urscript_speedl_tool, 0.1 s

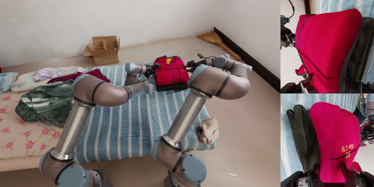R 368 788 900, -81 51 27, -54 -84 -5, 57. L 134 788 887, 73 50 46, -54 84 -5, 73. Camera 901, -2 78 63, 100 2 0

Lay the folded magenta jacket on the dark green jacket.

speedl(in_tool([0.000, 0.000, 0.000, 0.00, 0.00, 0.00]), a=5) # right
rq_move(165) # right
speedl(in_tool([0.001, -0.004, -0.002, 0.00, 0.00, 0.00]), a=5) # left
rq_move(142) # left
